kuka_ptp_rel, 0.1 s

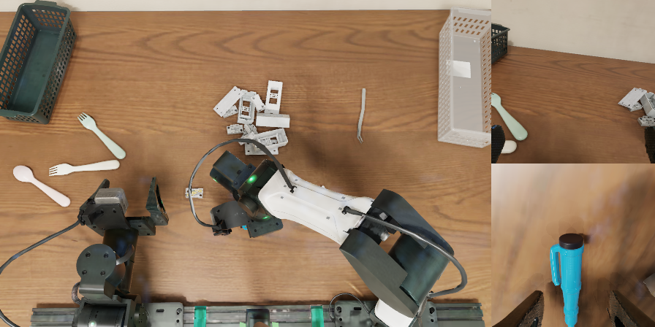R joints 51 108 65 -46 0 -57, 210 -2 21, 0 0 -100, 96 29 0, 45. L joints -5 2 0 -7 -1 -8, 242 240 165, 99 -3 -14, -1 -99 13, 92. Camera 26 34 899, 33 -1 -94, -1 -100 1

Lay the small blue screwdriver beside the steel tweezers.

R: PTP_REL {A1 0.00, A2 0.01, A3 -0.18, A4 0.06, A5 0.01, A6 0.04}
R: GRIP(45.1)
